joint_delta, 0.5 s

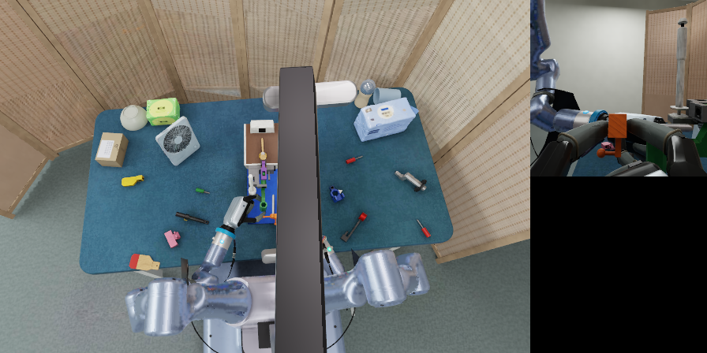R joints 6 -112 1 -84 73 -76 235, 243 -43 204, 4 95 31, 100 -5 3, 13, tips 3 80 129, 5 118 136, -7 87 84, -25 86 81, -44 91 80. L joints -3 -118 -20 -80 -65 -55 158, 294 6 130, 3 -97 -24, 97 -2 23, 24, tips -1 71 135, 1 119 143, 11 83 87, 29 84 82, 48 90 80. Camera -38 22 1253, 37 -2 -93, -8 -100 -1

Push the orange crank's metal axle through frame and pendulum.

R516455520516515508519487t500500500i500500500r500500500 L500500500500500500500476t501500500i500500500m500500500
